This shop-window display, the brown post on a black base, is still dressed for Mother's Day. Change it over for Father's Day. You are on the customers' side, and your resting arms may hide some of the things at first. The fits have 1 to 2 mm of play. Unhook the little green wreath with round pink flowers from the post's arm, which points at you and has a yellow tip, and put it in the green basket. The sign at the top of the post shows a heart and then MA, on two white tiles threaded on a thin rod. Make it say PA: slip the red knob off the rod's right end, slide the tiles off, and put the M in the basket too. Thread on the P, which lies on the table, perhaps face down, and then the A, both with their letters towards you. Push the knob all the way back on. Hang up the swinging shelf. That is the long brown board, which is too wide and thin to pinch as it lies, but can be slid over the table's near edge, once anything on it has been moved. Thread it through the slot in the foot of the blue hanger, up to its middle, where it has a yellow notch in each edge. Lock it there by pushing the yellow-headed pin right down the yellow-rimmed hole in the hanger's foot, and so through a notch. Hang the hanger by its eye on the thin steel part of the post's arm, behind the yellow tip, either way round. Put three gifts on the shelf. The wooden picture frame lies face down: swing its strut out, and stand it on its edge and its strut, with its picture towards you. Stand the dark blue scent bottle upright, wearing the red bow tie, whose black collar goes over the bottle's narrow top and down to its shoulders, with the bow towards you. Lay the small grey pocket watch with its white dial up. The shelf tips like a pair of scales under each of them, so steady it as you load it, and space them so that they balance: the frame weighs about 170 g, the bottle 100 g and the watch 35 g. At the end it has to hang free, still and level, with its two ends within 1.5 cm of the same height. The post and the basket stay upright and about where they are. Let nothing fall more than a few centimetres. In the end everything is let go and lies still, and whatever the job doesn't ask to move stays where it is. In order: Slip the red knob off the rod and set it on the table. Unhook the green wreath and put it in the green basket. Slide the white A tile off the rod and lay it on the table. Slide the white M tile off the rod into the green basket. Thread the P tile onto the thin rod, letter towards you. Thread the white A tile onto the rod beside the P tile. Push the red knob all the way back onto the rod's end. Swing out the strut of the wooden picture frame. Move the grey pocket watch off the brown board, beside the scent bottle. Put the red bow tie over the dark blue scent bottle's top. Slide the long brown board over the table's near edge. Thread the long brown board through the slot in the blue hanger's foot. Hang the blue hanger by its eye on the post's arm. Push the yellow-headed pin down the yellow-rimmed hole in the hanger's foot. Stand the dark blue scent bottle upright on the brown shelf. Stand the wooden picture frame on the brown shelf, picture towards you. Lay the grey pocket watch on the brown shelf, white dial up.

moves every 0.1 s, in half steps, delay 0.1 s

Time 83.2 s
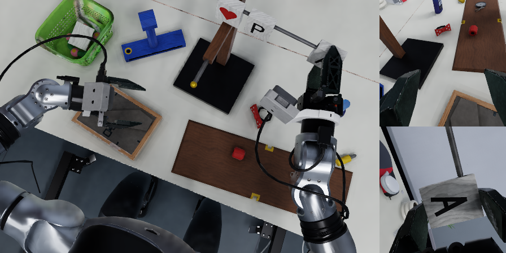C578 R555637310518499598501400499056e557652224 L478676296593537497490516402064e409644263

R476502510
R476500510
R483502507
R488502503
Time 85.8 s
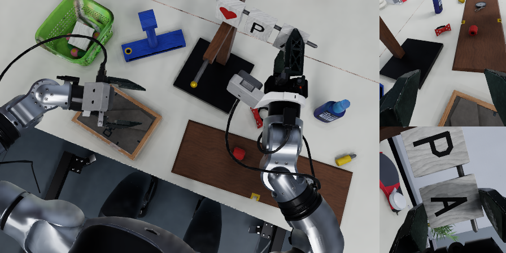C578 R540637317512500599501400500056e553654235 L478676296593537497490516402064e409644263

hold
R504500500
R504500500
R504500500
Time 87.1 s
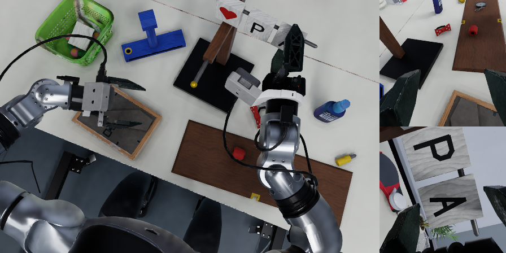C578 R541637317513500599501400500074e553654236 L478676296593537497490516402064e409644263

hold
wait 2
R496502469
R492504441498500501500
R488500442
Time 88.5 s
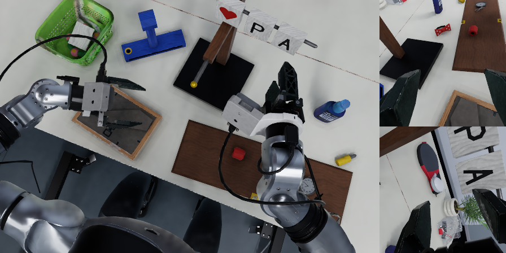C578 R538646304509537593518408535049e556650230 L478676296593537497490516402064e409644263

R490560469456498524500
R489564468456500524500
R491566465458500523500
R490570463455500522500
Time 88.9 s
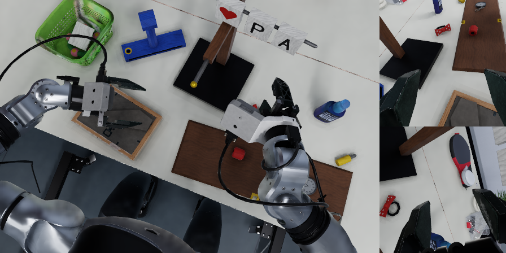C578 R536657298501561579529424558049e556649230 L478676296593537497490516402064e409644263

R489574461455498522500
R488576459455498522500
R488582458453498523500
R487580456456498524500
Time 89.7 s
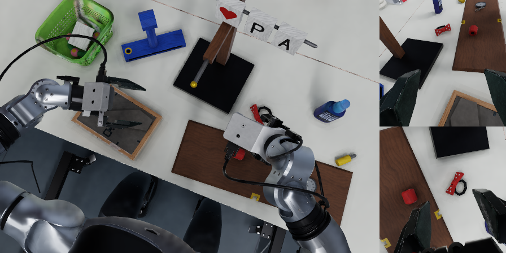C578 R534681285483589542542468585049e556654227 L478676296593537497490516402064e409644263

R488550470471496514500
R489556466470498516500
R490538476481498512500
R489532478485498510500
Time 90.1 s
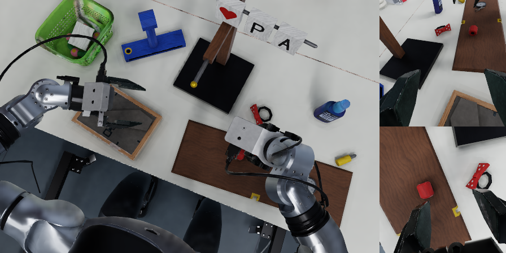C578 R533689281477593530544482588049e556655227 L478676296593537497490516402064e409644263

R490528480484496508500e501494497
R490530480482498509500e501494497
R493528481484498508500
R492526484487498510500
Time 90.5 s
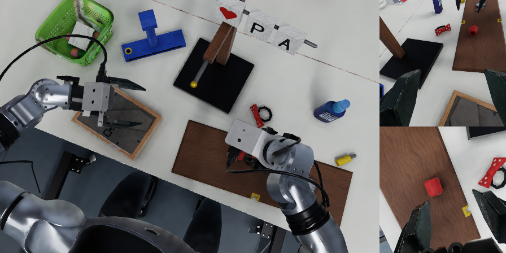C578 R532692279475594523544490589049e556655227 L478676296593537497490516402064e409644263

R492522484488498509500
R492520484488498509500
R492520484488498507500
R490516487490498506500
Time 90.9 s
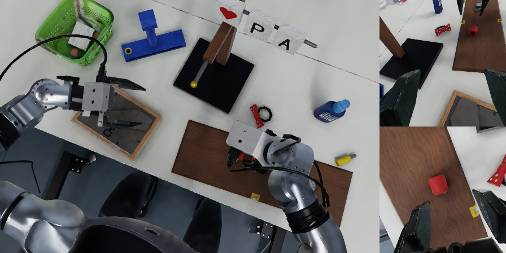C578 R532695277472594519543495590049e556656226 L478676296593537497490516402064e409644263

R491512488491498506500
R492508490495498504500
R493506492496500506500
R493506492
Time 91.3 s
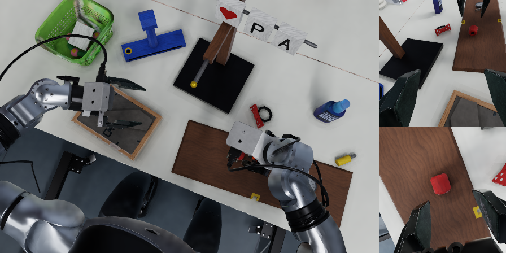C578 R532696277472594517544497590049e556656227 L478676296593537497490516402064e409644263

R491504493
R493502494
R494502496
R497502497
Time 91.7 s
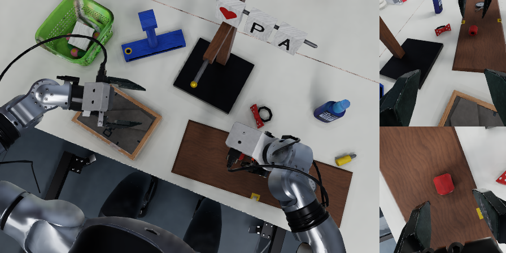C578 R531697276470594515543499590049e556656226 L478676296593537497490516402064e409644263

hold
hold
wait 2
R494514502500496500500
R488526503
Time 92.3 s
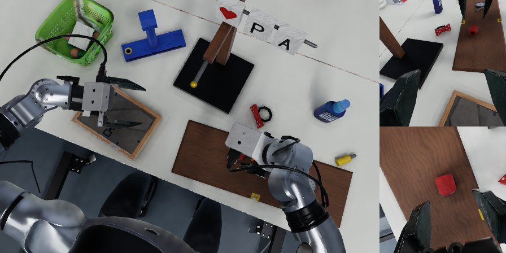C578 R531697276469594515543500590049e556657226 L478676296593537497490516402064e409644263

R489532504501494497500
R494530502500496496500
R497524503
R497522503500498496500
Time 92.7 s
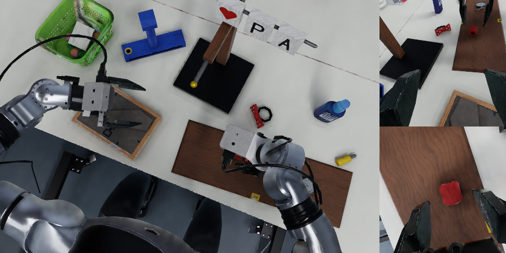C578 R528702276468594513540501592049e555659227 L478676296593537497490516402064e409644263

R497520503
R499518503501496497500
R501512502
R501512504501498497492
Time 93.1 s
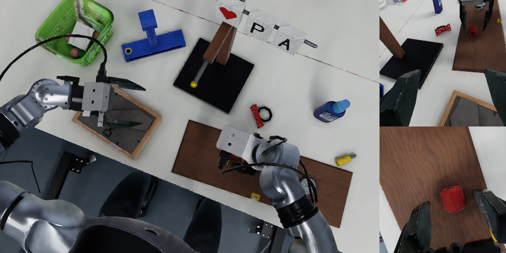C578 R527704276467594513539501592049e554661228 L478676296593537497490516402064e409644263

R501512502501500497492
R503510501501500497484
R503506501501500497484
R503504501500500496484
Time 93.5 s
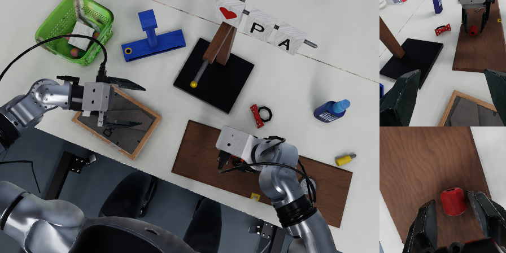C578 R527705277467594513539500592029e554661228 L478676296593537497490516402064e409644263

R503502501500500496484
R504502500500500496485
R504502500501500497486
R503502501501500497492
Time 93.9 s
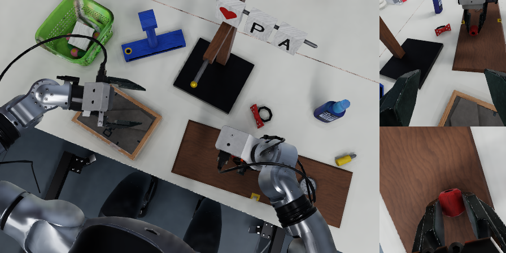C578 R527706277468594513538500592024e554661228 L478676296593537497490516402064e409644263

R503502501501500497492
R503502501499500498492
hold
hold
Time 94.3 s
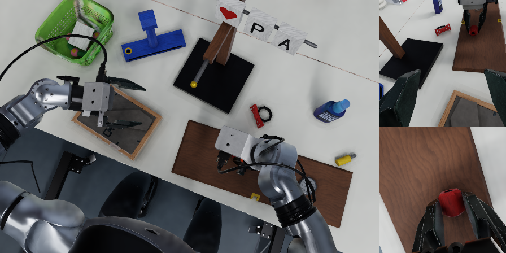C578 R527706277469594513538500593024e554661228 L478676296593537497490516402064e409644263

hold
hold
R503468501502502499490
R505436502506502498490
R511418511519500493490
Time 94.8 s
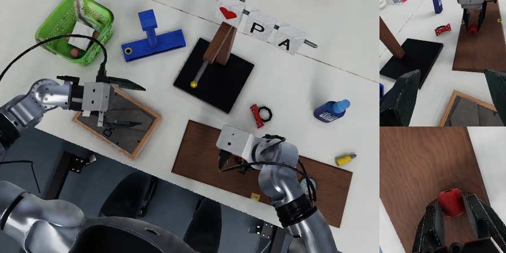C578 R529702277472595515540497592024e554660227 L478676296593537497490516402064e409644263

R512420521531498490490
R519428527538498487490
R521428532541498484490
R524428534543498483490
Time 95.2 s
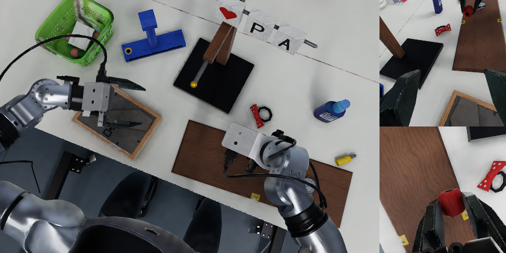C578 R533690281479592533540477589023e557654225 L478676296593537497490516402064e409644263

R526428533542498481490
R527426535542498481490
R526428533542500481490
R528428532542500481490
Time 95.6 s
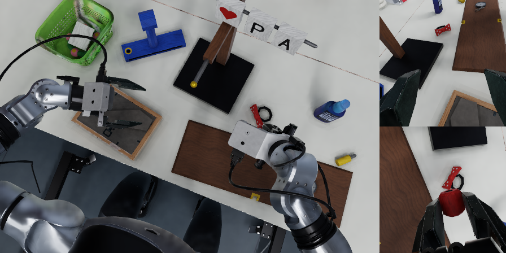C578 R538679287490583554537453580024e558651222 L478676296593537497490516402064e409644263

R528428532544500481490
R528426532544498481490
R527426530544498481490
R529424530543500479490
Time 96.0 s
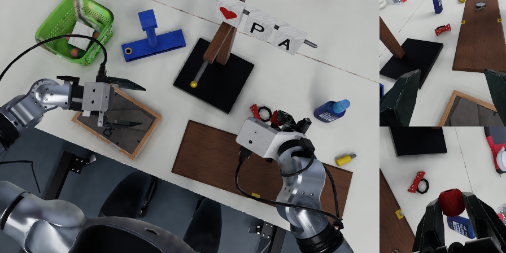C578 R543669291498571571532433567024e558650219 L478676296593537497490516402064e409644263

R530424531541500479490
R530426531541500479490
R531426531541502479490
R533426528541502479490
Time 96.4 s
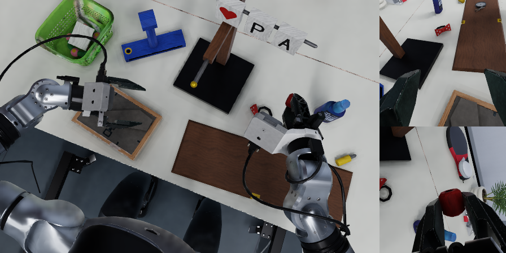C578 R548657298506549587522414546024e559649218 L478676296593537497490516402064e409644263

R533426528541502479490
R534426527541502479490
R534426527541502479490
R532426526542502481490
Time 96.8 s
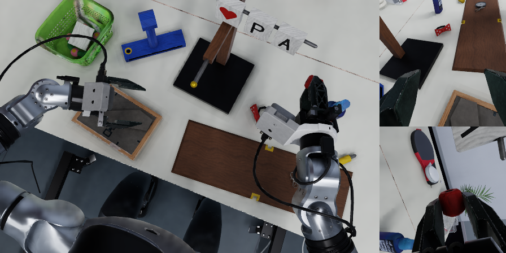C578 R554645303512526596512404524024e558650218 L478676296593537497490516402064e409644263

R530424527544502481490
R510436531536502484490
R487448533528500485490
R485472521514500492490
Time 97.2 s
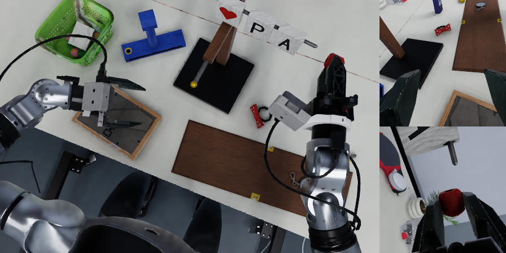C578 R557636307514504599503400504024e558651221 L478676296593537497490516402064e409644263

R495488509505502496490
R503494501
R500492500
R500494500
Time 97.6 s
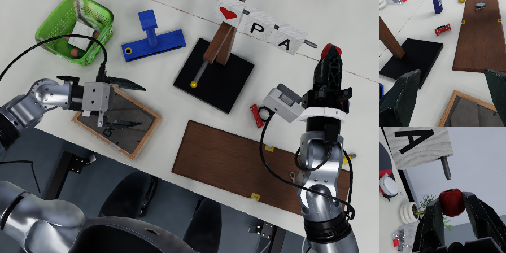C578 R555634309515500599500400500024e557651224 L478676296593537497490516402064e409644263

R499494498
R499494498
R499494498
R500494500
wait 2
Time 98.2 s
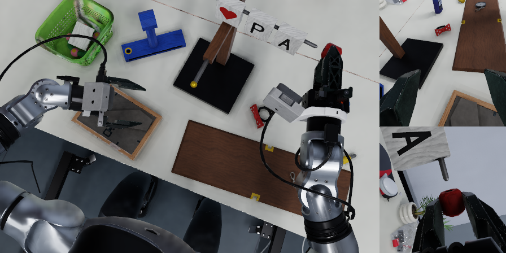C578 R555633309514500599500400500024e557651224 L478676296593537497490516402064e409644263

hold
hold
R492502501500496500490
R486502503502494499490
R486502503
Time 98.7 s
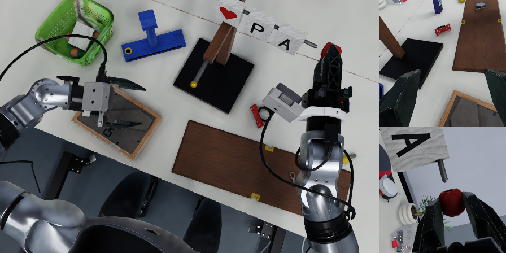C578 R555633309513499599500400499024e557651224 L478676296593537497490516402064e409644263

R489504504
R489504504
R487504505
R485502506
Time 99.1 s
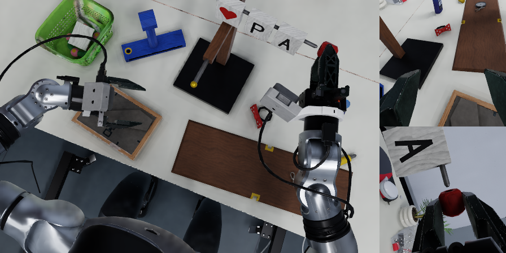C578 R553633310513499599500400499024e557652225 L478676296593537497490516402064e409644263

R485502506
R485502506
R487502505
R489502504
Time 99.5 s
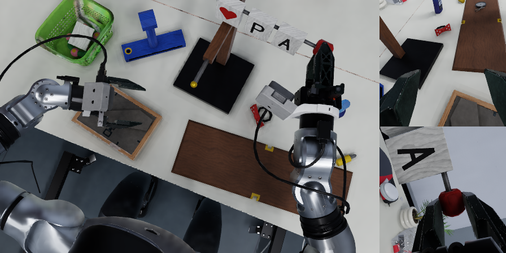C578 R552633311513499599500400499024e557652226 L478676296593537497490516402064e409644263

R491502504
R488502503
R488502503
R490502502
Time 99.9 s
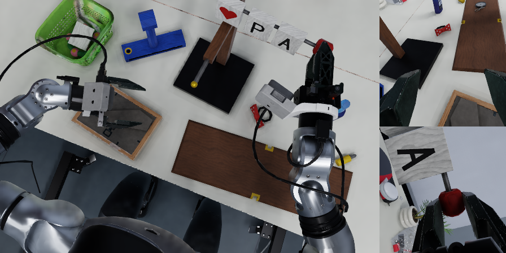C578 R552633311514499599500400499024e557652227 L478676296593537497490516402064e409644263

R490502502
R492500501
R492500501
hold
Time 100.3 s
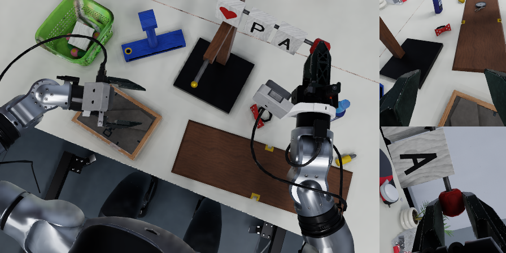C578 R551633311512499599500400499024e557652227 L478676296593537497490516402064e409644263

hold
hold
R495500504
R490500506498502501490
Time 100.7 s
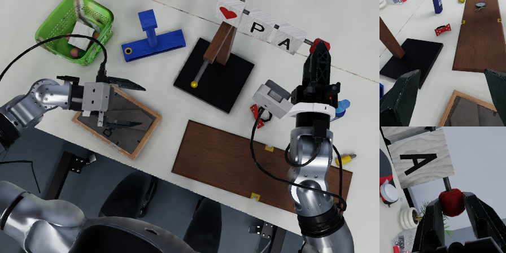C578 R551633311513499599500400499024e557652227 L478676296593537497490516402064e409644263

R491500506
R491500504
R490500506
R491500506
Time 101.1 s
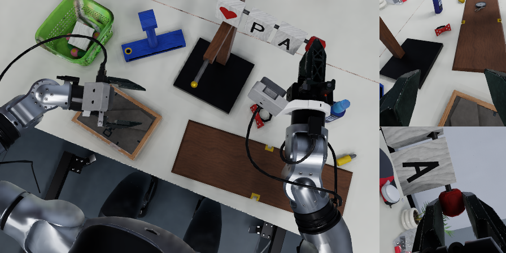C578 R549633312514500599501400500024e556652229 L478676296593537497490516402064e409644263

R494500502
R496500501
R496500501
R496500501
R496500501
R496500501
R496500501
R496500501
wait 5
R497500499500500500520 L502512499511508506494
